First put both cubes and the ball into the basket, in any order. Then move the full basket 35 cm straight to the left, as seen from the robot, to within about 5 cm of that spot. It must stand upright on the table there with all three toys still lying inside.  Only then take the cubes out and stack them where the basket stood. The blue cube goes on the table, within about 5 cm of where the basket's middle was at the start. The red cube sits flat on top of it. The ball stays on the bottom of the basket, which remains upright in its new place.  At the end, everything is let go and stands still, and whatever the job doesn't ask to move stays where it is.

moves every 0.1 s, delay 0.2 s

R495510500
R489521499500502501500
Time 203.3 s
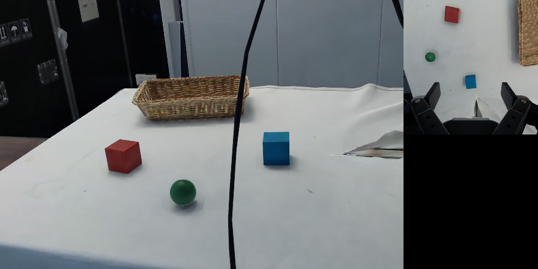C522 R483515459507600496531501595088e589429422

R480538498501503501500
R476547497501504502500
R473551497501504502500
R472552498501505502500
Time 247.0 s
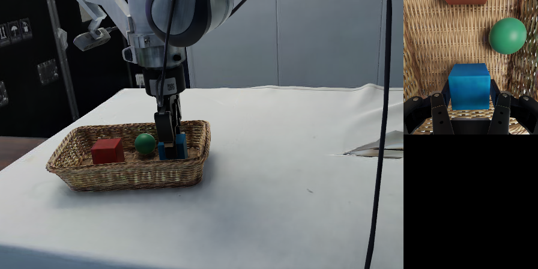C522 R478590447500600500510500600051e560445419

R499500500500500500460
R499489501500500500460
R499477501
R501461501
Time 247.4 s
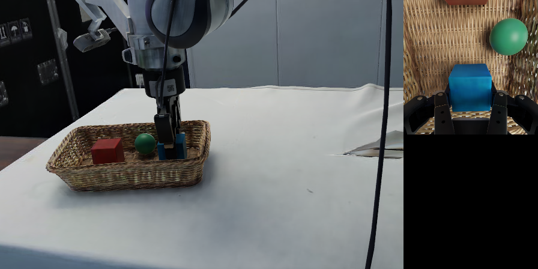C522 R478589447500600500510500600051e561444419

R502454502
R503464510
R503475519
R502492515
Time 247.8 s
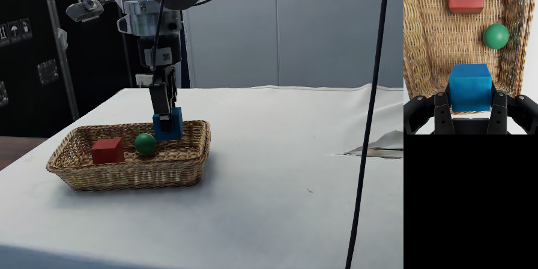C522 R478571448500600500510500600051e568439419

R500499504
R499501496
R499501498
hold
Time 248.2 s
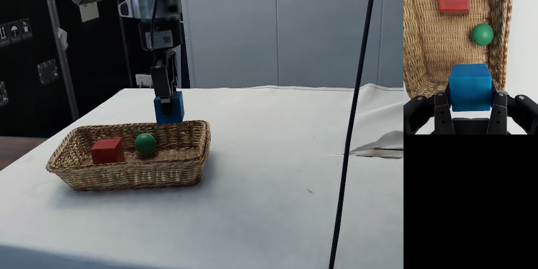C522 R478569452500600500510500600051e571437420

hold
hold
hold
hold
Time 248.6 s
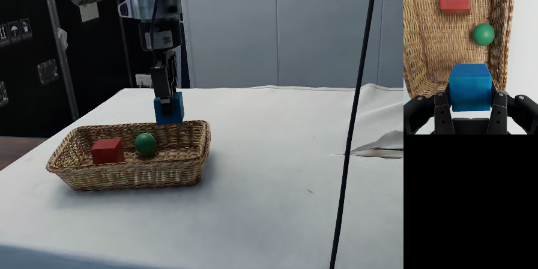C522 R478569452500600500510500600051e570437420

hold
R501500512
R502500524
R504500544
R505500552
R506500557
R505500559
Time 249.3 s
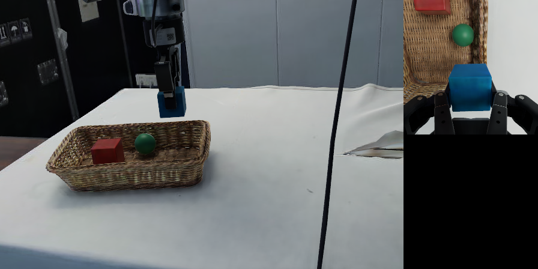C522 R480569468500600501510499600051e569439424

R505500559
R504500560
R504500559
R504500559
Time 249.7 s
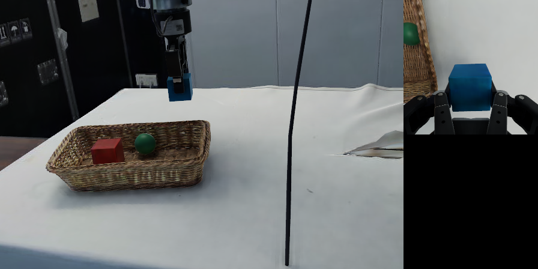C522 R483570491500600501510499600051e566443432

R504500558
R504500557
R502508544
R501516532
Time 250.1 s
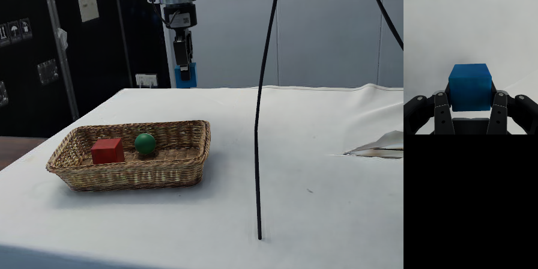C522 R486570517500600501510499600051e562450442

R499531514
R498539507
R498537501
R498529501
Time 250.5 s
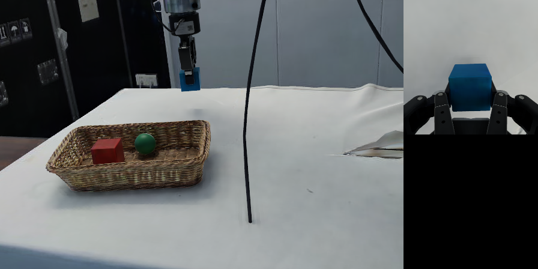C522 R487581528501600500510500600051e558460450

R498517500
R499512501
R500507500500500501519
R499502500500500501519
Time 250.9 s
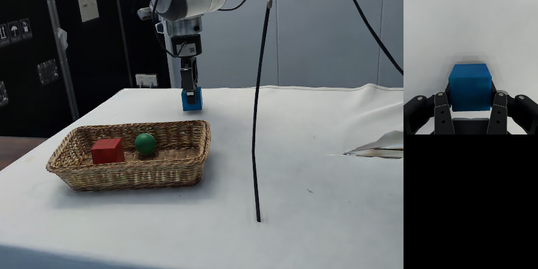C522 R487591528501600500510500600051e555465452

R499500500499500501519
R500500499499500500513
hold
hold
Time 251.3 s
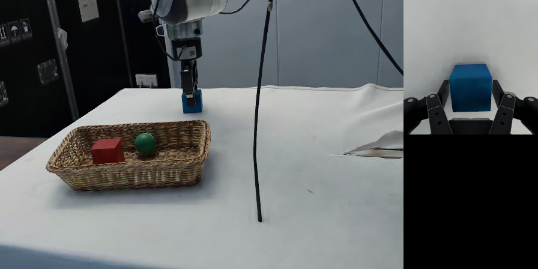C522 R487592529500600500509500600068e555466452

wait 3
R500487500
R500475500
R501457499
R501451497
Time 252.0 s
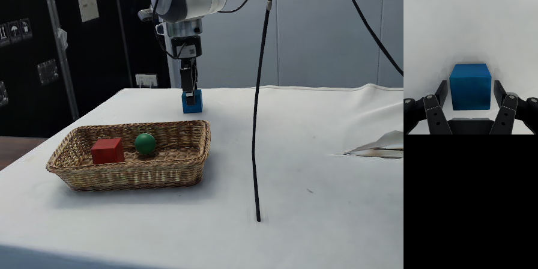C522 R486587529500600500509500600070e556463452

R496464486
R491480476
R482497459
R476500450
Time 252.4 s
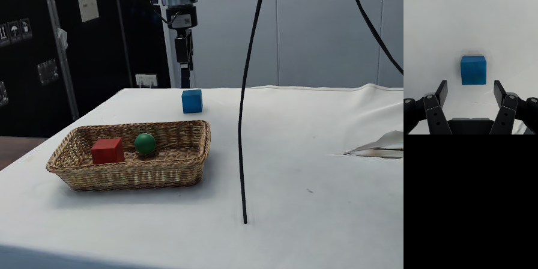C522 R484572524500600499509501600070e559456447

R473500443501499500500
R473500443
R474501444
R473500444
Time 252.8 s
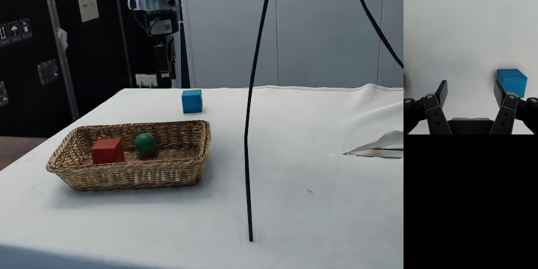C522 R472572501501600500508500600070e557453438

R473500444
R472500444
R471501444500499501500
R471502444
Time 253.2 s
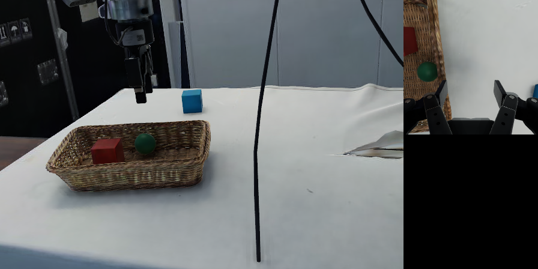C522 R459572476500600500508500600070e554453429

R474506450
R477509455
R484510470
R489507481
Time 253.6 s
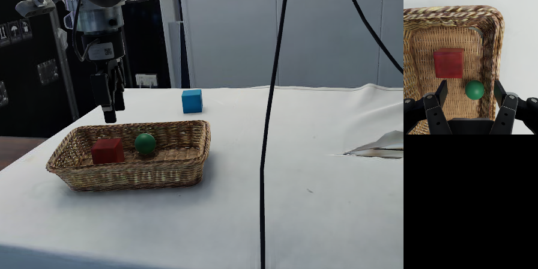C522 R449574456500600499507501600070e551455423

R496502494
hold
hold
hold
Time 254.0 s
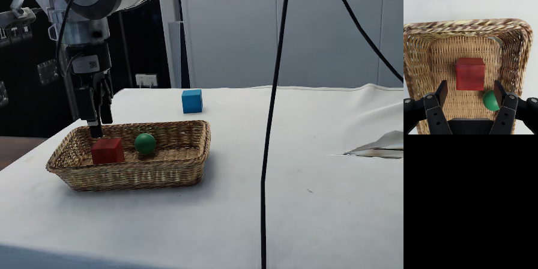C522 R445576449500600500507500600070e548459421

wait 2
R500509500500501500500
R500519501500503500500
R499528501
R498529500
R497521499500500500460
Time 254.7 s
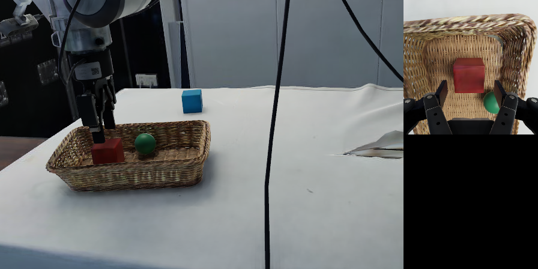C522 R446583450501600500510500599070e547461421

R497516500500500500460
R497508500500500501460
R498503500500500501460
R499500500499500500460
